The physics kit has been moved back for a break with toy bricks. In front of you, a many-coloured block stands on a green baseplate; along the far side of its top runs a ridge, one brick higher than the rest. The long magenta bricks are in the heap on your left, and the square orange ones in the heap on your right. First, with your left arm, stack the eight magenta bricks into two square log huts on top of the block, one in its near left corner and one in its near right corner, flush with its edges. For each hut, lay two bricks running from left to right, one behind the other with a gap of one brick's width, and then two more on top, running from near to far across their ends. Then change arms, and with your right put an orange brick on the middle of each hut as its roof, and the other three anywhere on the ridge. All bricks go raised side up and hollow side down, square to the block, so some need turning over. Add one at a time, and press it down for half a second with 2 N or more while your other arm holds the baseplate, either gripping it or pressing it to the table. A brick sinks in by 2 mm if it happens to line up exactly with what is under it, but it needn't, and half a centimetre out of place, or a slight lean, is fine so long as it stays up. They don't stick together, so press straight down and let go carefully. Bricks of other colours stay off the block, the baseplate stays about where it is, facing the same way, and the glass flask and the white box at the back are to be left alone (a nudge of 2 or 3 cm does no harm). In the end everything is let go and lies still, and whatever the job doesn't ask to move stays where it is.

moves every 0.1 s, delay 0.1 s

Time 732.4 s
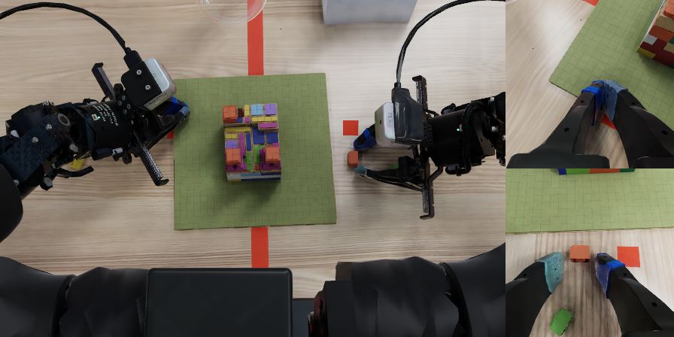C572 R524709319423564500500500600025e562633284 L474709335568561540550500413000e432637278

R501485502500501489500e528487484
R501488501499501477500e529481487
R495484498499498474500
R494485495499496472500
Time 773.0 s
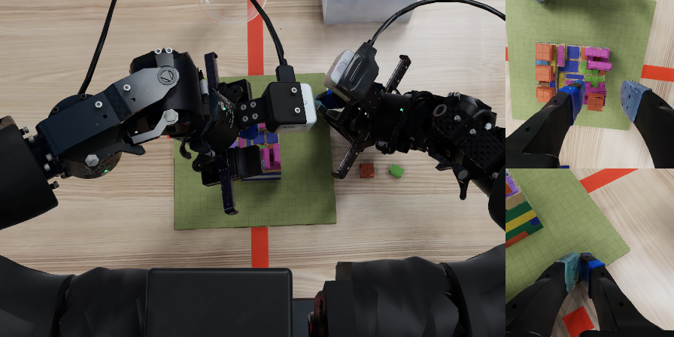C572 R512707337432561540551500586000e560637280 L495689315536593505514500401031e431634283

R501508497 L508514500
R502509496 L502514497
R502506496 L499512498
R502506496 L500509497e504507493
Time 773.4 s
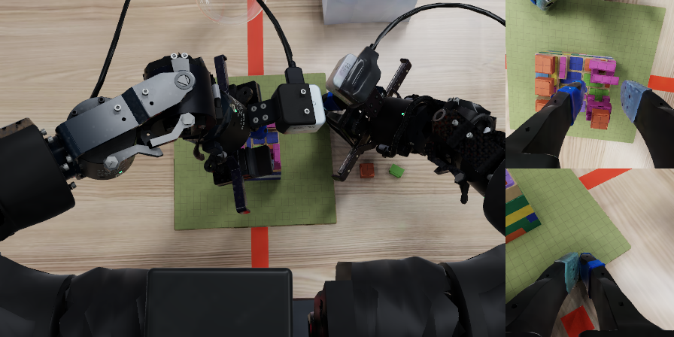C572 R512708337431559541551500586000e559638280 L497693316536593506515501401031e434635284

R502506495 L500506497e504507493
R502505496 L500504498
R502505496 L499502500499500500484
R502506496 L500501499499500500484
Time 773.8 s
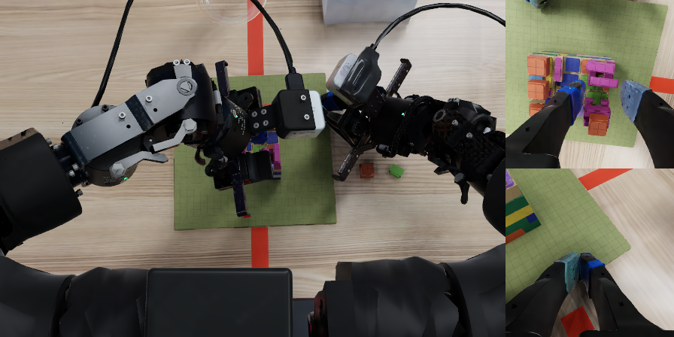C572 R512708337430559541551500586000e559638280 L497695315536593505515500401028e435637282

R502505496 L500501500500500500490
R502504497 L501500500500500500492
R502504497 L500500499500500500492
R502504497 L500500499500500500492
R502504498
R502503498
R502503497
R502504498
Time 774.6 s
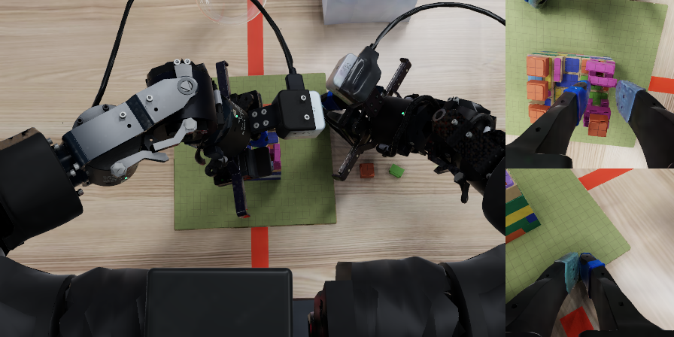C572 R512708337430559541551500586000e559638280 L498695315536593505514500401023e436637282

R501503497
R502504497
R501504497
R502503497
R502503497
R501503497
R501503497
R501503497
R501503497
R501503497 L500495500
R501503497 L500490500
R501503497 L500485502501499491490
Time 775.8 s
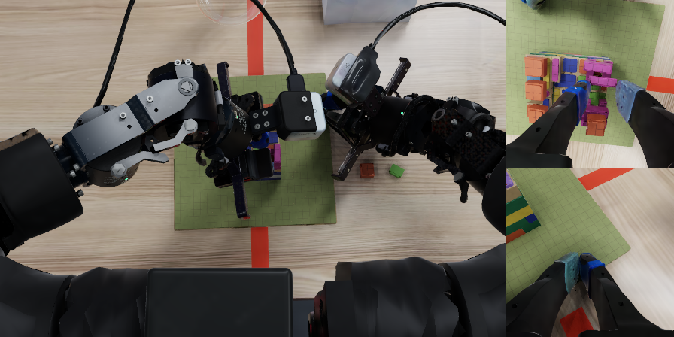C572 R512709338431559541551500586000e559638280 L498695315536593504514499401023e435637281

R501503497 L500482504502498482490
R499499499 L495490504501498478490
R498495502 L495498502501499478490
R497495501 L494506503500499488490
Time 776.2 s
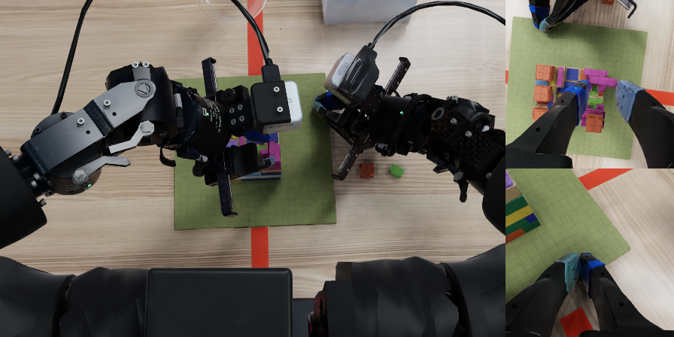C572 R512709338431561540550500586000e559637280 L499689315558581507514498401023e429635278

R497495501 L494510502e496495504
R498495502 L499504503e498495507
R498496502 L499501502
R498495502 L498500503
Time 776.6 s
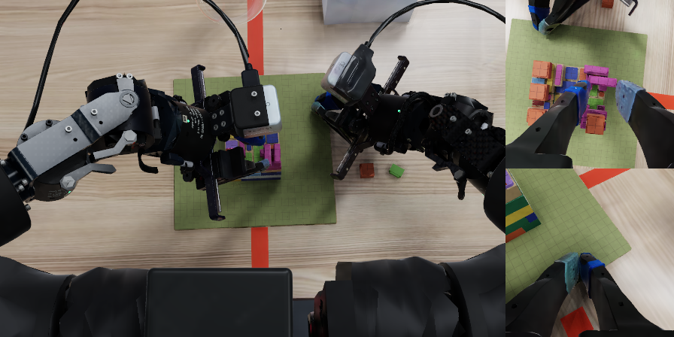C572 R512709337432562539550499587000e559637280 L498691315564577507514497401023e427634277

R498495502 L499500502
R498496502 L498500502
R499497502 L499500502
R499497502 L499500502
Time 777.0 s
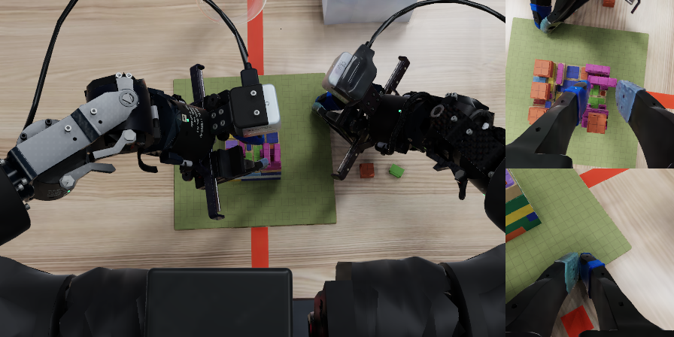C572 R512709337432562539550500587000e559637280 L497691315563577507515497401023e427634277

R499497502
R500498501
hold
hold
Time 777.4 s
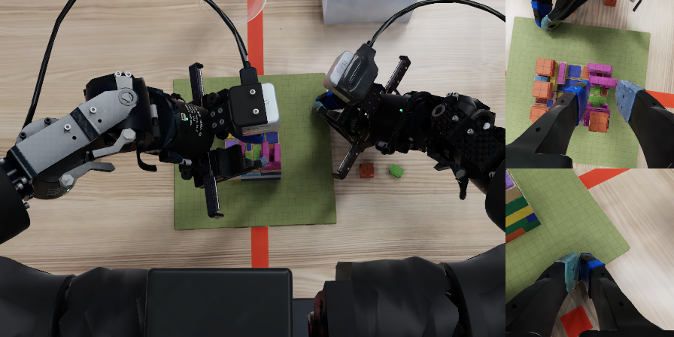C572 R512708337432562540550500586000e560637280 L497691316563577507515497401023e427634277

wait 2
L500502499499500501490
L500504498498500502490
L500507498
L502508499
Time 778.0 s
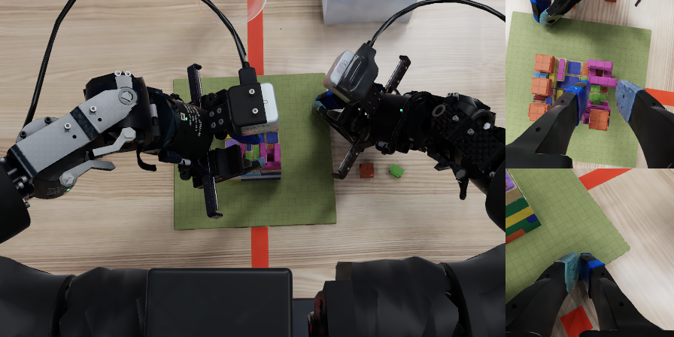C572 R512708337432561540550500586000e560637280 L497692315562578506515496401023e427634277

L501508499
L501507499
L502504498
L502502497
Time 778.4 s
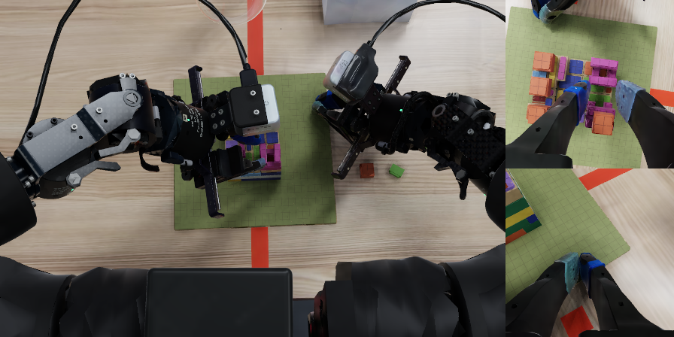C572 R512708337432561540550500586000e560637280 L497695316562578507516496401023e428635278

L501501497
L501501498
L501500498
L501500498
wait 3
L501499499
L501497499
L500497500
L500498501
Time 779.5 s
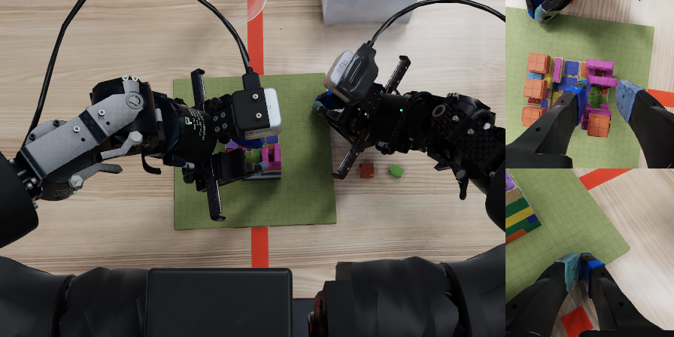C572 R512708337432561540550500586000e560637280 L497695315562578506515496401023e428635278

L501499503501500500490
L502498504502501499490
L502499503
L500500503
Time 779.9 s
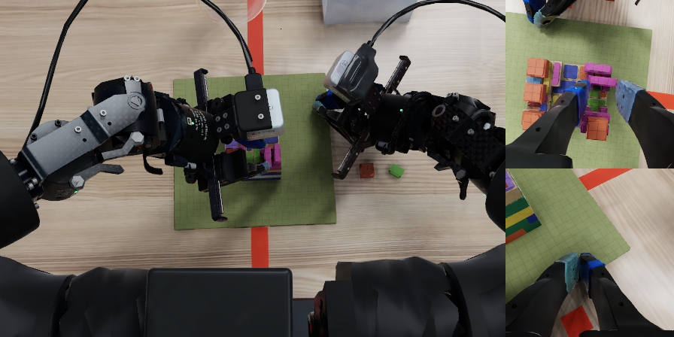C572 R512708337432561540550500586000e560637280 L498695315563578506514496401023e428635278

L499501502
L500500502
L500499502
hold
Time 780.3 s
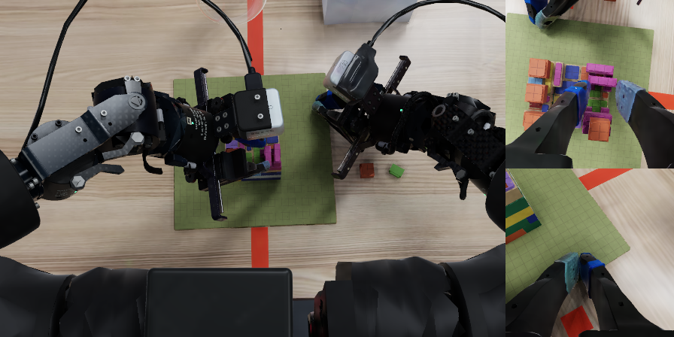C572 R512708337432561540550500586000e560637280 L498695316563578506514497401023e428635278

hold
hold
L498500502
L497501502499499500490
L498501502
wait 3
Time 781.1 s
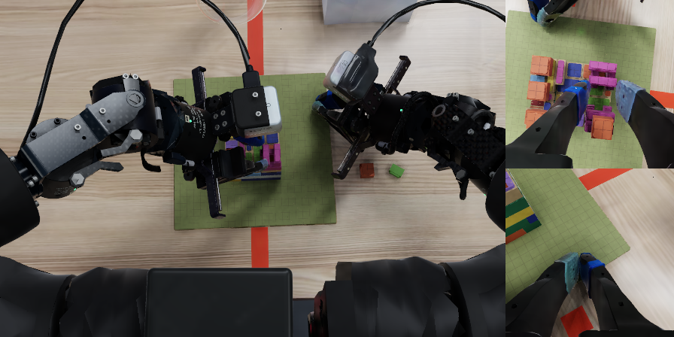C572 R512708337432561540550500586000e560637280 L497695316563578506514496401023e428635278

hold
R500501500
R500502500 L499500500
R501505498 L498502499500500501490
R503508496 L497504499
R501507496 L496505499500500502490
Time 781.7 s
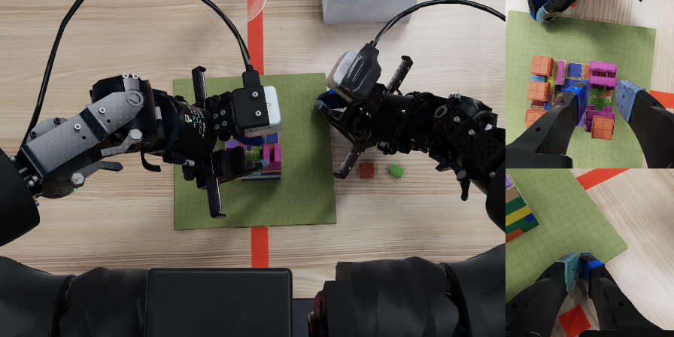C572 R513708338431560541551500586000e559637280 L497695316563578506515496401023e428635278

R500505497 L495506498500500504490
R499504496 L495506498500500504490
R499504496 L495505498500500503490
R500505496 L496505498
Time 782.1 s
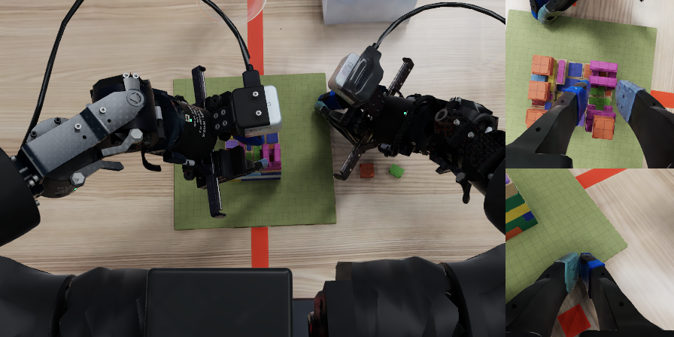C572 R513708338431559541551500586000e559638280 L497695316562578506515496401023e429635278

R501505496 L496505497
R499504496 L496505498
R499504497 L496505498
R500504497 L496505498
R500503497 L496505498
R500503497 L496505498
R500503497 L496505498
R500504497 L496504498
R500504497 L496504498
R500503497 L496504498
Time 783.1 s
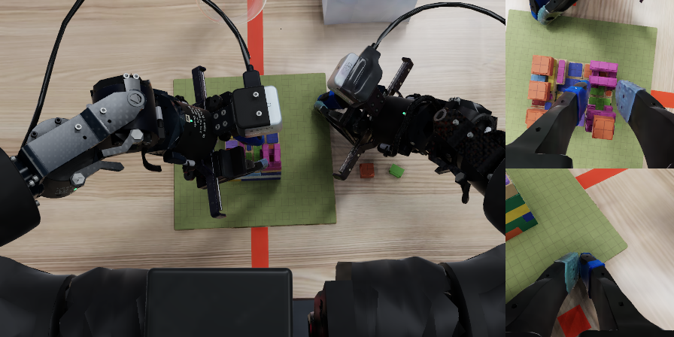C572 R513709338431559542551500586000e559638280 L497695316562578507515497401023e429635278

R500503497 L496504498
R500504497 L496504498
R501504496 L496504498
R500503497 L496504498
R500503497 L499501500500500501490
R500504497 L502498502501500499490
R501504497 L501498502
R501503497 L501498501
R500500498 L501498501500499500518
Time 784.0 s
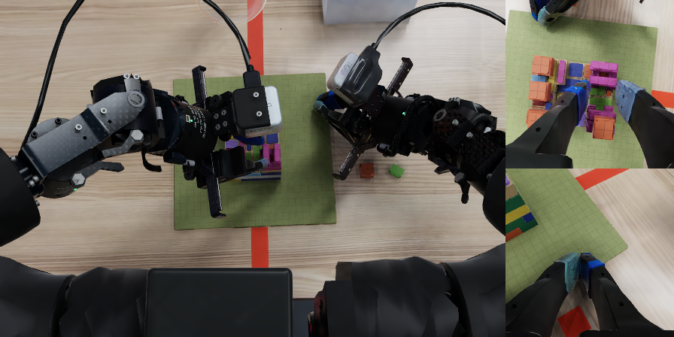C572 R513709338431559542551500586000e559638280 L497695316562578507514497401023e429635278

R500497499 L501499501500499500518
R500491500 L503494501500500498513
R500486500 L505490502500500497500
R502479501 L503485502
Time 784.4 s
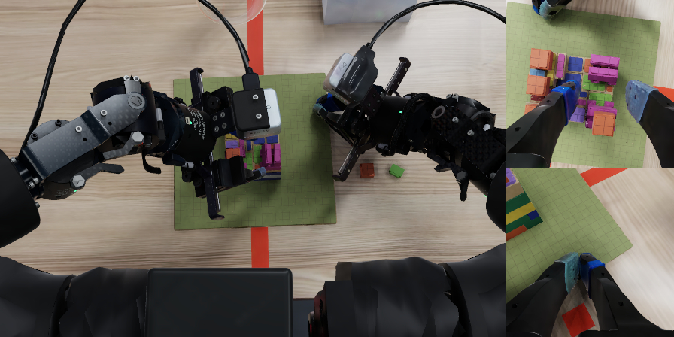C572 R513708336433563539550500587000e561637279 L496696316560580507515497401039e428635278

R501472502502501503500 L504479502
R504472499499510498526 L504472505502496495460
R506476494496520493526 L504469506503493493460
R504480487493523494519 L490472514503492492474
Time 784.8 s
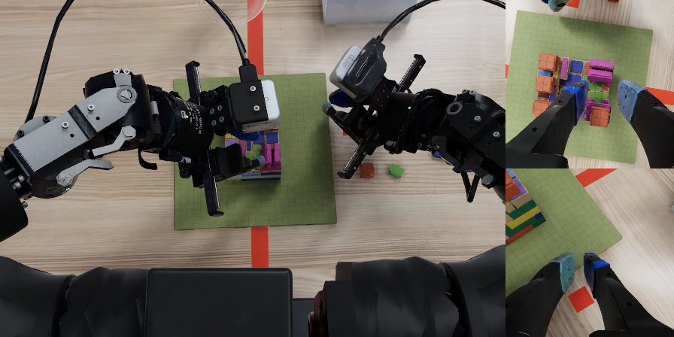C572 R516702335441569543558499581014e568634275 L496690316561578510518497402015e425633277

R504483485493522495500 L478476522502492492495
R508489485492523494500 L468489532503490493500e484484500
R508492484491523495500 L468499534503490493500e489487502
R508494484491523496500 L467514530502490495500
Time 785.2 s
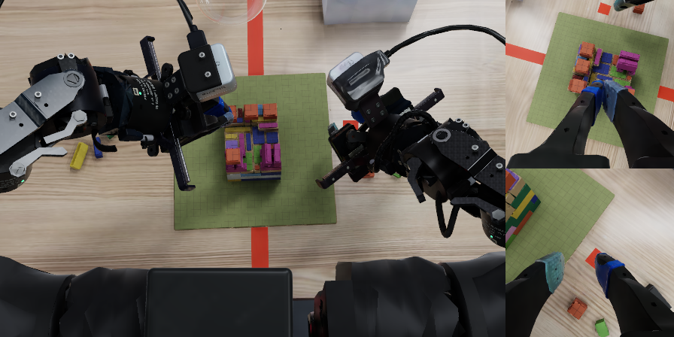C572 R520699327466581548581499558025e572633267 L487684324567572520530499404000e420629275

R509496485491523496500 L470522527502490494500
R509498485490524497500 L478531522503490494500
R507498485489524499500 L485537516503491494500
R508498486489524500500 L494537508502491494500
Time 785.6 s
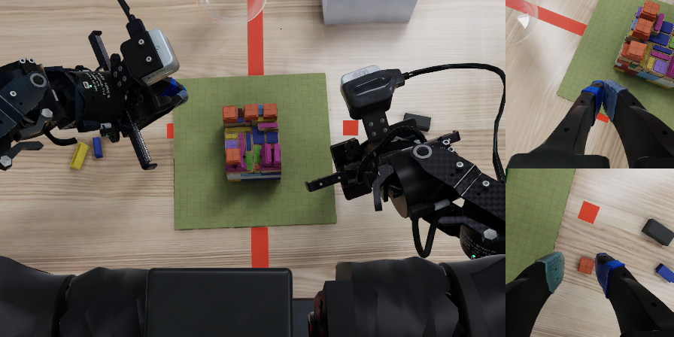C572 R526700319489591541596499529025e571635264 L475694334568566531541501409000e422630275

R509498487489524500500 L498535504502490494500
R505502494494514501500e488510490 L503523502502494495500
R500506502500504501500 L503513501500498498500
R500505504 L503502504
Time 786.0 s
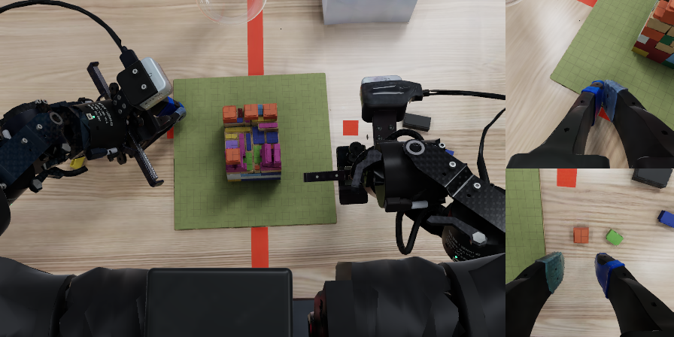C572 R528701313498596529600500505025e568638262 L473707334568563539550500413000e429636276

R502501505 L505497505
R501497507503501500500 L505495504502499497500
R501497507503501501500 L505494504501499497500
R500497507503501501500 L505495504
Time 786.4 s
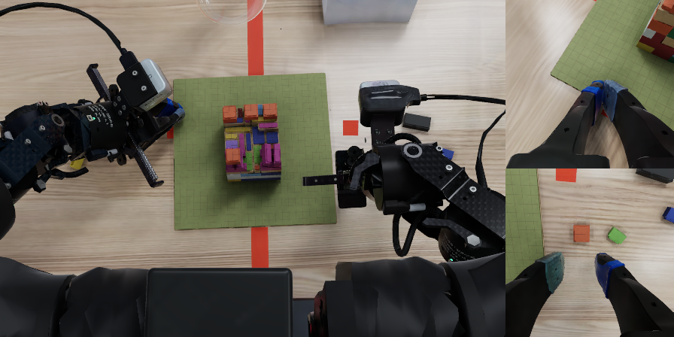C572 R528702313499596529600500505025e567638261 L473708334567563540550501414000e430637277

R500498505 L505495504
R500499502 L504496503
R500499502 L502497502
L502498502
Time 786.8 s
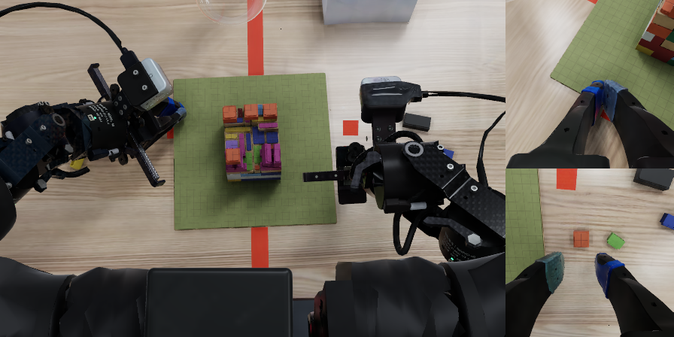C572 R528702314498595531600500505025e567638261 L473708335568562540550500414000e430637277

L501498501
hold
hold
hold
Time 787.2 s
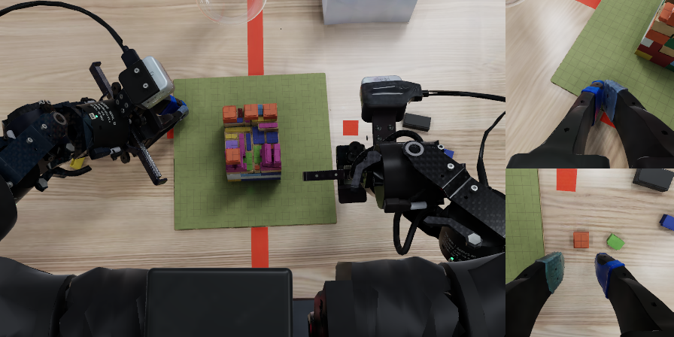C572 R528702314498595531600500505025e567638261 L474707335568561540550500414000e430637277

hold
R500497509506490500474 L500494500
R500495517511481501474 L500489500
R502498520513477501487 L500481499
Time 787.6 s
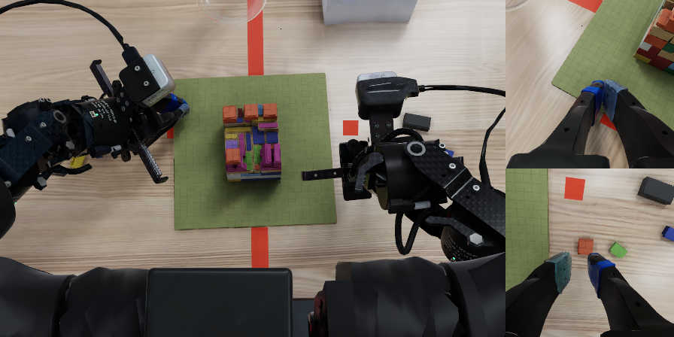C572 R527701317494593536599502513006e567638261 L474705335568561540550500414000e429636277

R502501520513477502500e508494497 L500478497
R503504519512477503500e506495499 L504469495497507509529
R505504520512478504500 L508463492493513517529
R505506519511478504500 L517458490493515520521
